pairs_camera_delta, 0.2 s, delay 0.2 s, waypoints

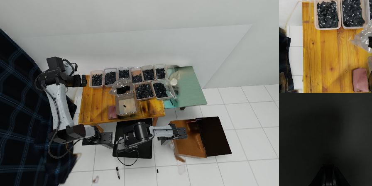R -96 434 1062, -22 37 90, 34 -84 43, 11. L -374 -66 767, -4 -2 100, 100 -7 4, 98. Camera 1428, -2 -49 -87

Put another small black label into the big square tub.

R: position x=+20 y=-64 z=-40 rotation rx=+1.0 ry=+7.6 rz=+0.8 grip=-5 | L: position x=+0 y=+0 z=+0
